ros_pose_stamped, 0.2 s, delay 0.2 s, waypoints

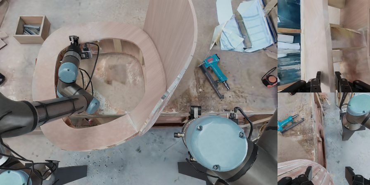R 153 -192 442, 17 -19 -97, -98 9 -19, 68. L 693 281 159, 87 9 -48, -48 -2 -88, 31. Camera 80 -16 999, 34 -3 -94, -3 -100 2
right_pose: {position: {x: 0.1528, y: -0.1918, z: 0.4417}, orientation: {x: 0.662, y: -0.738, z: 0.131, w: 0.000}}
right_gripper: {position: 0.0684}
left_pose: {position: {x: 0.6934, y: 0.2807, z: 0.1590}, orientation: {x: -0.630, y: 0.585, z: -0.338, w: 0.384}}
left_gripper: {position: 0.0310}

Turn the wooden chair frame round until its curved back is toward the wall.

right_pose: {position: {x: 0.1052, y: -0.1201, z: 0.4317}, orientation: {x: 0.790, y: -0.567, z: 0.227, w: 0.054}}
right_gripper: {position: 0.0660}
left_pose: {position: {x: 0.6915, y: 0.2847, z: 0.1530}, orientation: {x: -0.630, y: 0.581, z: -0.343, w: 0.384}}
left_gripper: {position: 0.0005}
